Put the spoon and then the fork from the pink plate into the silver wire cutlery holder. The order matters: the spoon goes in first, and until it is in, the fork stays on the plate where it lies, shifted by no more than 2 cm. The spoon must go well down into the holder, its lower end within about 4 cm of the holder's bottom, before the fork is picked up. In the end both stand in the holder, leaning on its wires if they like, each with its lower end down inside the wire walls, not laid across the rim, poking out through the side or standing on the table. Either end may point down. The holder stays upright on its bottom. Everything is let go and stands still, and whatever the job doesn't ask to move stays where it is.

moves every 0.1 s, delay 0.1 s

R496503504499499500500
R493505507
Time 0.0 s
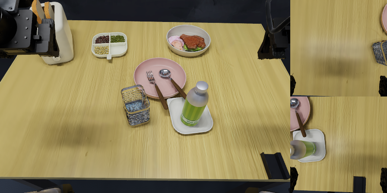C554 R572567326500590544600501498094 L444567328501589545600499500094

R484512516497497499493
R478519524495496499493
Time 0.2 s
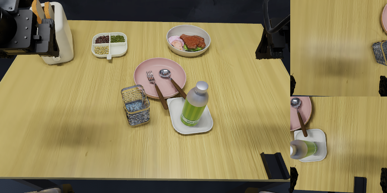C554 R570568326499590544600501500093 L444567328501589545600499500094

R483518522495498498500
R485519524495499498493
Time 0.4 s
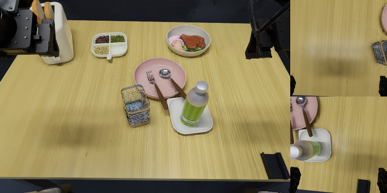C554 R565570330496591541600502505088 L444567328501589545600499500094

R485519525496500497493
R480521528496498497500
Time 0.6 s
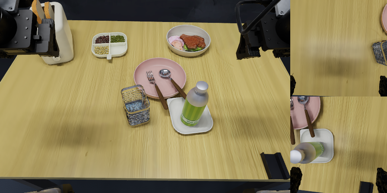C554 R563574333496592538600502507083 L444567328501589545600499500094

R479523530496498496492
R479523531496498496492
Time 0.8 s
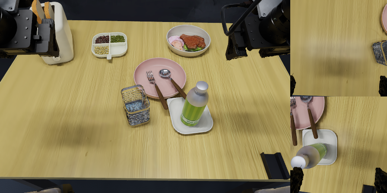C554 R558578336495594534599502510080 L444567328501589545600499500094

R480522531497498496500
R480521531497498496493
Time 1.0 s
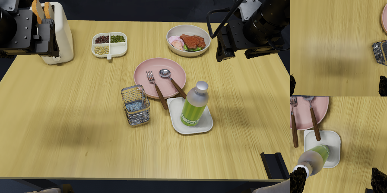C554 R554583340495595530599501513074 L444567328501589545600499500094

R480520532498498497493
R480519531498497497500
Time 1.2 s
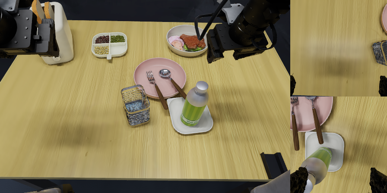C554 R550587344495596526599501515070 L444567328501589545600499500094

R479521531498497497492
R479523530497497496492
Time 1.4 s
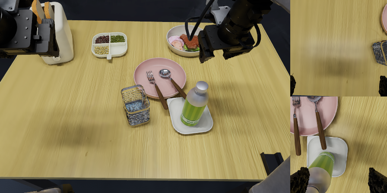C554 R547591349495597524598501518066 L444567328501589545600499500094

R479524529497497496500
R479526528497496496493
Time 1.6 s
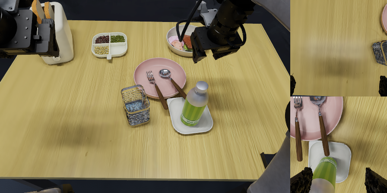C554 R543596353495598521598501521061 L444567328501589545600499500094

R480527527497496496493
R481527526496496496500
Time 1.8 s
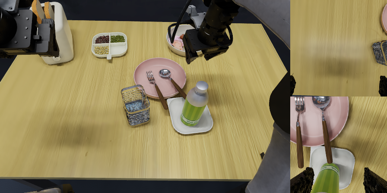C554 R539600357495598518597501524056 L444567328501589545600499500094

R481529526496496496492
R482531524495495496493
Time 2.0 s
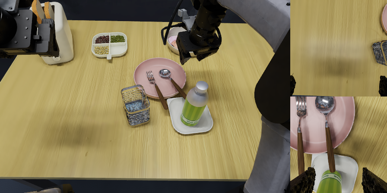C554 R536605361495599516597501526053 L444567328501589545600499500094

R484531519495495496500
R489523512496496497500
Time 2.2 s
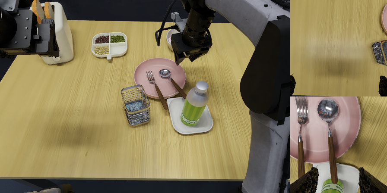C554 R532610365495599514596501528048 L444567328501589545600499500094

R492520508496497497494
R494516508497496497494
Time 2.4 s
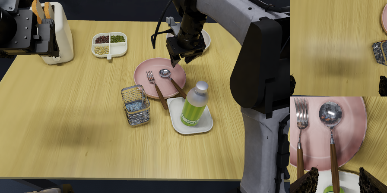C554 R530614367495599511596501529047 L444567328501589545600499500094

R493517508497496497500
R494518504496496497500
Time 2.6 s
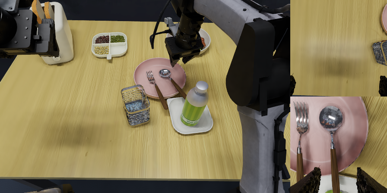C554 R529616369495599511595501530042 L444567328501589545600499500094

R495517502496496497500
R496513502496496497500
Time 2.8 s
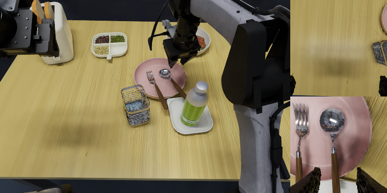C554 R528618370496599510595501531042 L444567328501589545600499500094

R496511502497497497500
R496511502497497497500
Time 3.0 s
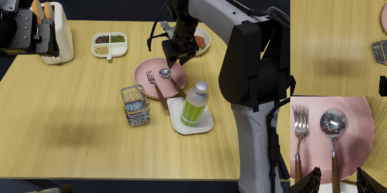C554 R528620371496599510595501532042 L444567328501589545600499500094

R497513499496497497500
R497513500496497497500
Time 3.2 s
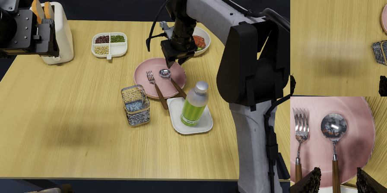C554 R527621372496599510595501532042 L444567328501589545600499500094

R499511498496497497500
R500508497496497497500
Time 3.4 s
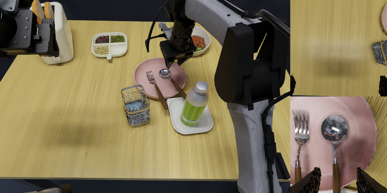C554 R526622373496599509595501532042 L444567328501589545600499500094

R500506495496497497500
R500505495496498497500
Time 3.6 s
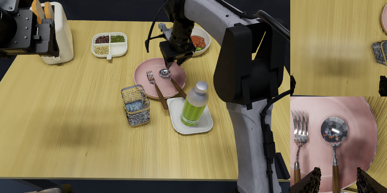C554 R526622373496599510594501533042 L444567328501589545600499500094

R501506493496498497500
R501507493496498497500
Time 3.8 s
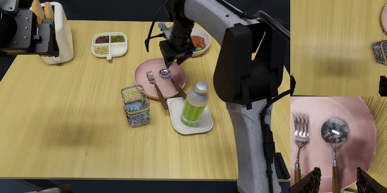C554 R526622373496599510594501533042 L444567328501589545600499500094

R502506493496498497500
R502505495497499497500
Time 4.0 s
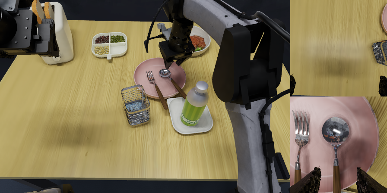C554 R526623373496600508594501534042 L444567328501589545600499500094

R503502497
R502499499
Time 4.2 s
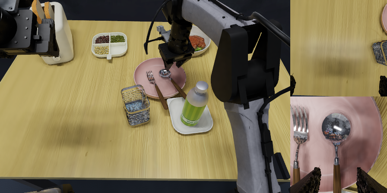C554 R526624372497600506594500535042 L444567328501589545600499500094

R501498500
R500498501
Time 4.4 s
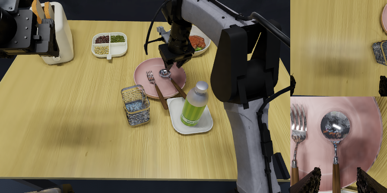C554 R526624371498600506594500535042 L444567328501589545600499500094

R500498501
R500498501
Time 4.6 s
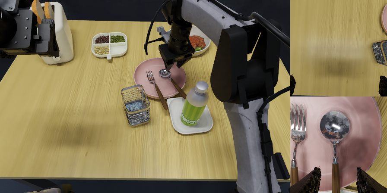C554 R527624371499600506594499535042 L444567328501589545600499500094

R500498501
R500498501
R500498501
R500498501
R500498501
R500498501
R500498501
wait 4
R500504498497500500500
R500509496495499499500
R501520491491499497500
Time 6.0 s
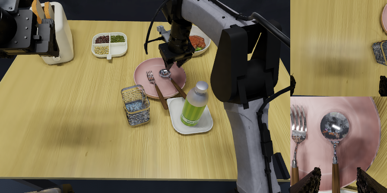C554 R526623372498600507594499535042 L444567328501589545600499500094

R503533486487499495500
R504538483486498495500
